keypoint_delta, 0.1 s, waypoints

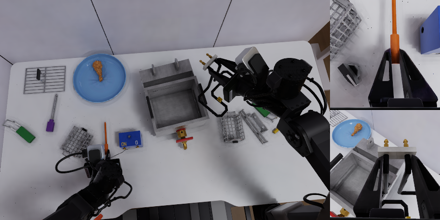R 127 532 262, -67 35 65, 69 0 72, 33. L -195 785 73, -10 70 70, 99 1 13, 10. Camera 837, 0 96 27, 100 0 0

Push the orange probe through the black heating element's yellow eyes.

R440476445494499480441499438 L519393487552491499572500507
